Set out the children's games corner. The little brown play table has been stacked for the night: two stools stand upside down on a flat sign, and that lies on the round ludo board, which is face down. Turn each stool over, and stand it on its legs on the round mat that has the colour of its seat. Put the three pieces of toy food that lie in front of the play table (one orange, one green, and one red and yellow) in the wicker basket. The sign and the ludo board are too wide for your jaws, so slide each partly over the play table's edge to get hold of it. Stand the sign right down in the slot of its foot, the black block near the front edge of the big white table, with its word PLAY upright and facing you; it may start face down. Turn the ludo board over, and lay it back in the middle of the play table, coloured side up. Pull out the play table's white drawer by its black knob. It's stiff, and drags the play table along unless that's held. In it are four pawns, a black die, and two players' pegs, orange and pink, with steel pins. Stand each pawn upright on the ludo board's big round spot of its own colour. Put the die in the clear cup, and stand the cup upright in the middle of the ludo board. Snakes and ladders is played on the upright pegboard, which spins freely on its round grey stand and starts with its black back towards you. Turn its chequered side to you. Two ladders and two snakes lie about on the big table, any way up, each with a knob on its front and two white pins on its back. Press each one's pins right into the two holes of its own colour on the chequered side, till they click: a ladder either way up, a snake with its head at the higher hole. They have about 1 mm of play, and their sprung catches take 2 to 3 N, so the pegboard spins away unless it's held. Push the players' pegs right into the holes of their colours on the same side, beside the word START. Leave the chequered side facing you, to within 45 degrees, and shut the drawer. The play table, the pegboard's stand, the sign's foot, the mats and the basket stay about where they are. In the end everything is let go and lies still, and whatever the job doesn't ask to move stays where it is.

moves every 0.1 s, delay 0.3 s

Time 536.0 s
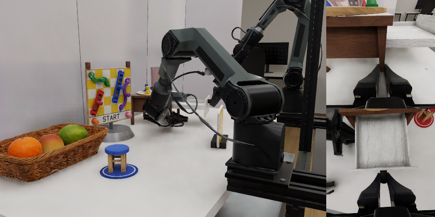C510 R548554543457590511525500597016 L506569533522540589597501476011

R468499507
R467498508
R467498508
R468498508
R468498508
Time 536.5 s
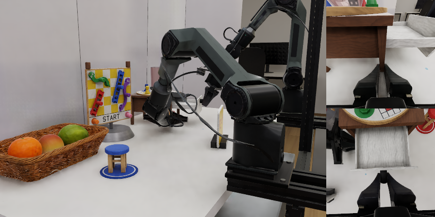C510 R539554545457590511525500597016 L506569533522540589597501476011

R468498508
R470498507
R477498505
R481498504
R483498504
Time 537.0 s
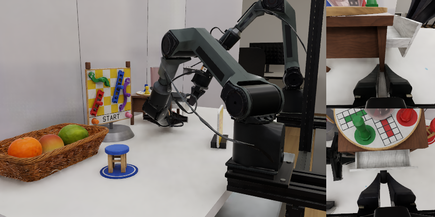C510 R526554548458590510525500597016 L505569533522540589597500476011

R484498504
R486498503
R490498502
R491498502
R491498502
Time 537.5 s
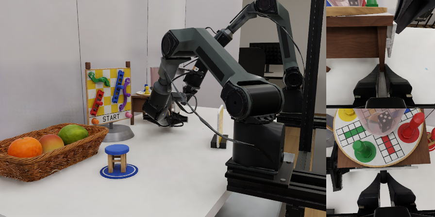C510 R519554550458590510525500597016 L505569533522540589597500476011

R490497502
R490497502
R491498502
R493498502 L503500501
R494497503 L503500501
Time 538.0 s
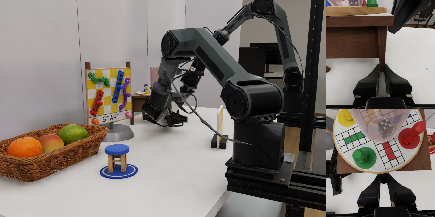C510 R516554551458590510525500597016 L505569533522540589597500476011

R494498503 L503500501
R494497502 L503500501
R494497503 L503500501
R494498503 L503500501
R494497503 L503500501
R494497503 L503500501
R494498503 L503500501
R494498502 L503500501
R494497502 L502500501
R494497502 L502500501
R494498502 L502500501
R494497502 L502500500
R494497503
R494497503
R494497503
R494497502
R494497502501501502525 L502500500500500500530
R494497503501501502525 L501500500500500500530
R495497503501501502519 L500500500500500500522
R497494508502501502500 L489500497
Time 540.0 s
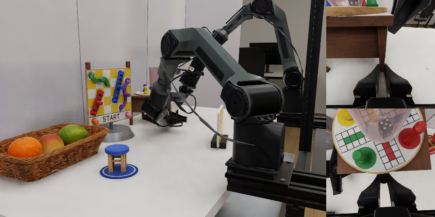C510 R515554550459591510524500597018 L505569533522540589597500476014

R498493508 L486500497500497500500
R500495507 L487500497
R500496505 L489500497
R500496504 L491500498
R500497502 L494500499
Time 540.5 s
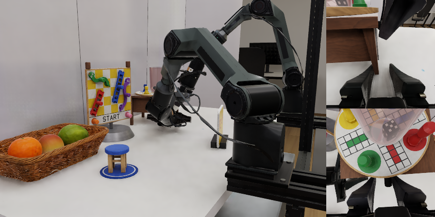C510 R514554549458590510525501597039 L509569534524540588596501474039

R500497501 L498500499
R500497501
R505485499 L496495488
R511473497 L493489476499499500500
R519466495500499502500 L487481471500496502500
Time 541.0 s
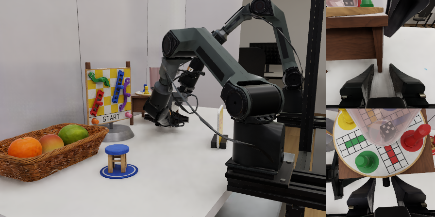C510 R514554550458590511525500597039 L506569534522540589597501475039

R526467493500499503500 L483472473501494504500
R524479492500499502500 L485473482502495504500
R531477490500500506500 L480469482501491506500
R540471488501499510500 L473466478500487508500
R548462487503499515500 L466460471498482511500
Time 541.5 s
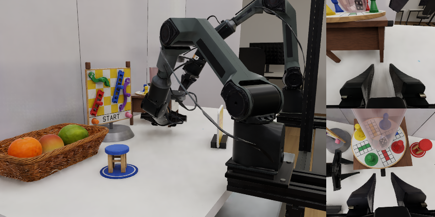C510 R518540550452587513525499597039 L502566524518543589598502479039

R549457486504499519500 L461457466497480512500
R550456486504499520500 L462457460496479511500
R550455487504498520500 L463457456495478511500
R550456487504498520500 L467459451494478509500
R551457485504498519500 L471461448494479508500
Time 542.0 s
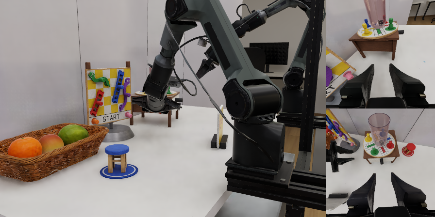C510 R535524546436575516524500597039 L491551513494546589599515499039

R534476487501498511500 L478467451495482505500
R516493489499497504500 L484472455495485503500
R503504493498497499500 L488476459496487502500
R501508495498498498500 L492483471497491501500
R500507495498499498500 L495484471498491500500
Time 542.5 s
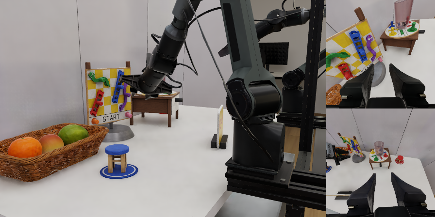C510 R554504543417552522525499597039 L479535494464550579593527525039

R500507496498499498500 L496483467498491499500
R500505497 L497480461497490499500
R500504499 L497485471498492499500
R500503498 L500486470498492498500
R500502499 L502485466499492498500
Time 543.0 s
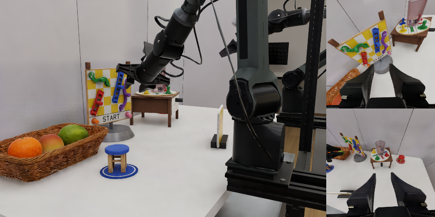C510 R554504542417552520524500597039 L475528480453552571588530537039

L503483460499491497500
L503487470499493498500
L505488470499493497500
L507487466500492497500
L509486460500491496500
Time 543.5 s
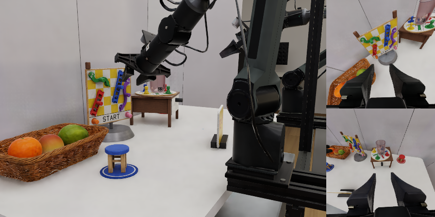C510 R554505541417553519523500597039 L475521466446555564584528547039

L507489470500493497500
L509490471501493496500
L512490467501492496500
L514488461502491495500
L511492470502493496500
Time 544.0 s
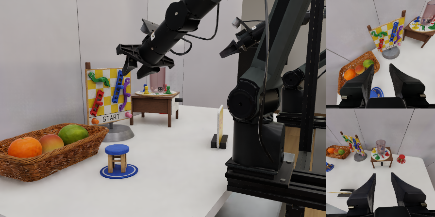C510 R554505541417553519523500597039 L477516453442557558580524555039

L514492471503494496500
L518491470505494496500
L520490468506494495500
L517492476505495496500
L516493482506497496500
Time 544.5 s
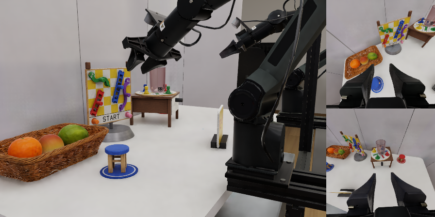C510 R554505541418553519523500597039 L482512440439559554574518564039

L515494484506497497500
L515495486506498498500
L513496489505498498500
L511496492504498498500
L509496493503499498500
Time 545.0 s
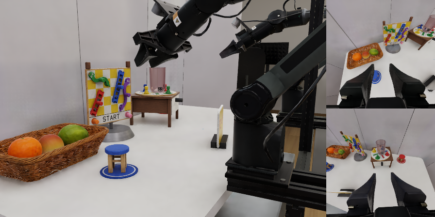C510 R554505541418553519523500597039 L488508430438557554570509571039

L508497493503499499500
L508498494503499499500
L508498495503499499500
L508498495503499499500
L506498497
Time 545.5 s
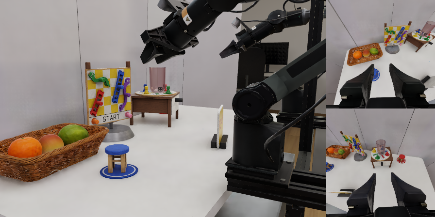C510 R554505541418553519523500597039 L491506426437554555568504573039

L504499499
L502500501
hold
hold
hold
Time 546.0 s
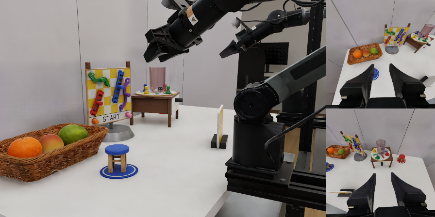C510 R554505541418553519523500597039 L493505425436553556567501574039

R485500496500495501500 L493503511501501498461
R470500492500490501500 L486507522501502497461
R459498490500487502500 L479509531502502496476
R467494493500490504500 L480505524
R466493493500490504500 L479504525
R463493491500488504500 L479506530501500500500
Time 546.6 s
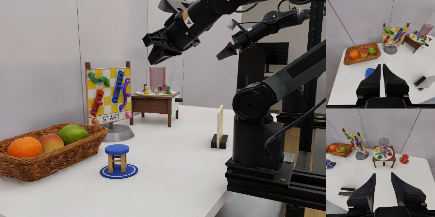C510 R551507540418555515518500598039 L492507428439554558568499573005

R457493490501487503500 L477509535501500499500
R467494492501490503500 L481506527
R469495492500491503500 L484505525
R469495492500490503500 L485508526501500501500
R463494489500487503500 L484510532
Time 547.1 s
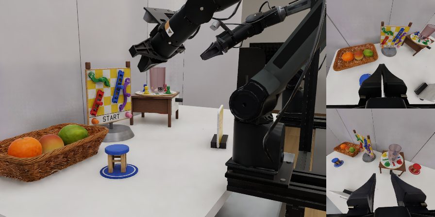C510 R534507536416554498498501600039 L484512440442557558568495573000

R459494486499485503500 L483513536
R457495484499484502500 L483513539
R468495487499488502500 L486508530502498502500
R472495487499489502500 L488508527502498502500
R471495487499489502500 L489509528
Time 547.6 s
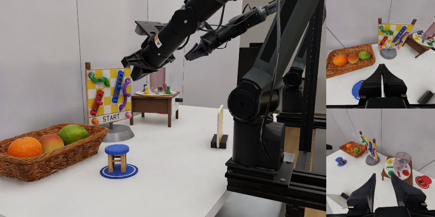C510 R519507534416553486483500599039 L479519451443558558569495572000

R464494485499486502500 L489513534500499503500
R460494484499485502500 L490516537501500504500
R459494484499484502500 L490518538501500505500
R471496487499487502500 L492512529502499504500
R472496486500487502500 L494512531502500505500
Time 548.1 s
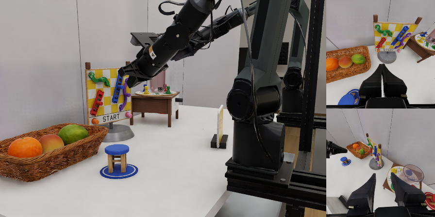C510 R505507531419552472468500595039 L475525463441557557567494574000

R468495485500486502500 L495515535502500505500
R462494483500484502500 L496519540503500506500
R475496487500488501500 L497513529502500505500
R477497487499489500500 L499514529503500505500
R473495487499488500500 L500517532504500506500
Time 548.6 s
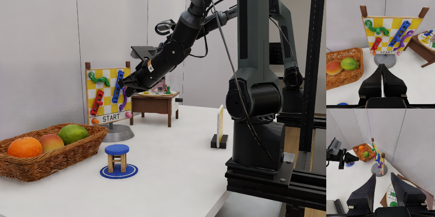C510 R489507527424549458451499587039 L472534475438554557566497575000

R467494485499486500500 L501521538505500506500
R478496487499490500500 L501514529504500505500
R492497490499494499500 L503514528504501506500
R500496494 L504518531505501507500
R501495496 L506521534506501507500
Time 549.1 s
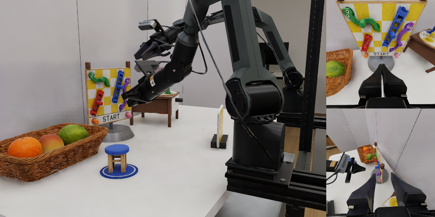C510 R476507523431548446437499578039 L472543486435549558566499575000

R501495496 L505516527505501506500
R502496496 L506512524505501505500
R501496497 L505510522505501505500
R501497497 L506510521504501505500
R501497499 L506509518504501504500
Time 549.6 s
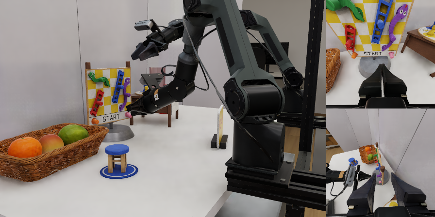C510 R474507522434548443435499576039 L473552496432543559566501575000

R501498499 L505506515504501504500
R500498500 L504504512504500503500
L503503511503500503500
L504503511503501502500
L504504511503501502500
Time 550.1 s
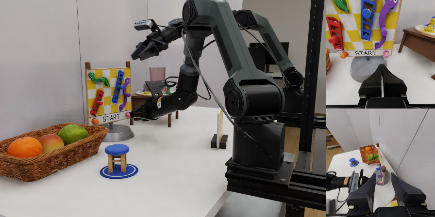C510 R475507521434549442434500575039 L474557501430537561566501575000

L504504511503501502500
L504502510502501502500
L504499507
L503498506
L502498505
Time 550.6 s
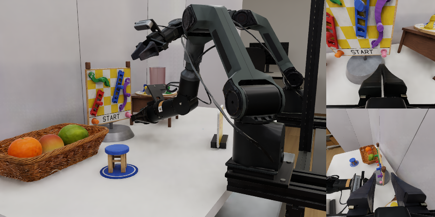C510 R475507521434549442434500575039 L475559504430535562566501575000

L502498505
L502498504
L502498503
L502499502
hold
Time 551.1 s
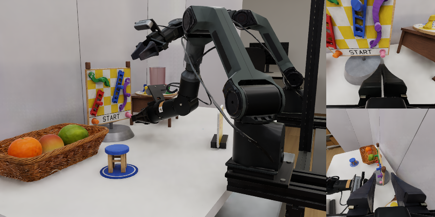C510 R474506522434548442434500575039 L475559505430534562566501575000

hold
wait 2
R494504495
R487509490
R483513487
R481519487
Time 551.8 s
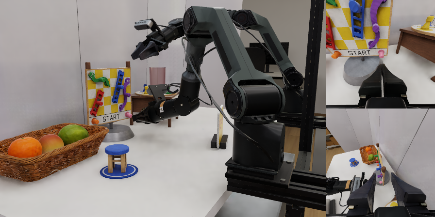C510 R474506521434548442434500575039 L476559505430533563567501574000

R482520491
R484518494
R489514498
R493510501
R495508503
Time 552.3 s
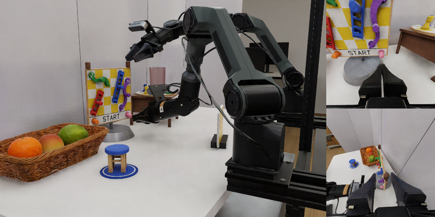C510 R469508515435548441432499574039 L476559505430533563567501574000

R495508503
R496509503500502500488
R496509503500502499488
R497508502500501499493
R499506501
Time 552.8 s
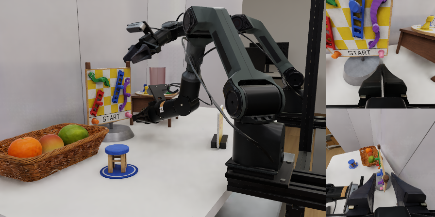C510 R468509515435548441433499574037 L476559505430533563567501574000

R499503500
R500500500
R500499500
hold
hold
